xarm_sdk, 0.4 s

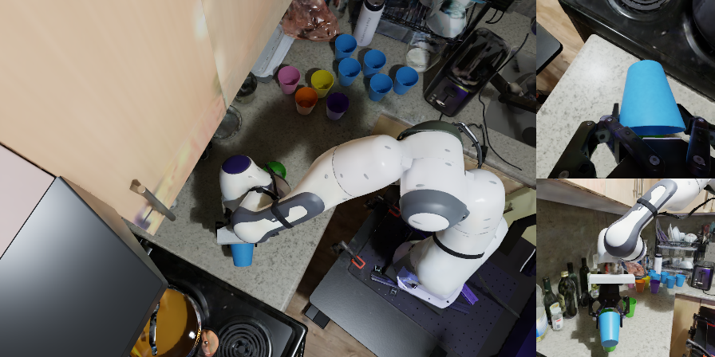R 452 295 139, -27 35 -90, 76 65 2, 77. Camera 285 389 1424, 17 -22 -96, -79 -61 0
arm.set_servo_cartesian([451.6, 295.5, 139.4, 178.4, -26.0, 131.4])
arm.set_gripper_position(743)

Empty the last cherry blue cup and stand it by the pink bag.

arm.set_servo_cartesian([453.9, 299.9, 129.1, 180.9, -50.4, 129.4])
arm.set_gripper_position(362)
